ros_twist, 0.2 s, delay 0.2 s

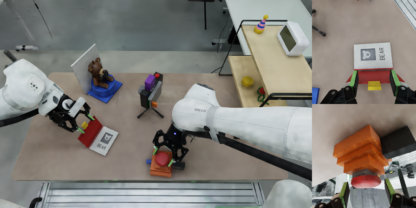R 234 -37 87, -51 40 -76, -62 -79 0, 70. L 369 284 117, -24 -52 -82, -91 41 0, 62. Camera -2 3 879, 53 -2 -85, 0 -100 2

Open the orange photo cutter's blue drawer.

right_twist: {linear: {x: 0.003, y: -0.004, z: 0.005}, angular: {x: 0.00, y: 0.02, z: 0.01}}
right_gripper: {position: 0.082}
left_twist: {linear: {x: -0.058, y: -0.117, z: -0.023}, angular: {x: 0.15, y: -0.06, z: 0.16}}
left_gripper: {position: 0.062}
